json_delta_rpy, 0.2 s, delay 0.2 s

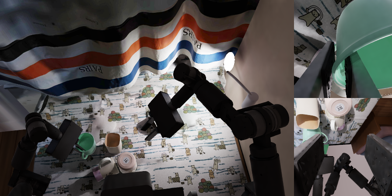R 339 -63 272, -29 63 -72, -96 -23 18, 41. L 356 238 102, -13 -35 -93, 86 -50 7, 9. Camera -46 -44 1233, 49 -3 -87, -11 -99 -2

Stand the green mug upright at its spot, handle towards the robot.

{"right": {"grip": 0.46}, "left": {"position": {"x": 0.5, "y": -2.6, "z": -9.4}, "rotation": {"roll": 0.6, "pitch": 0.0, "yaw": 0.6}, "grip": 0.00}}
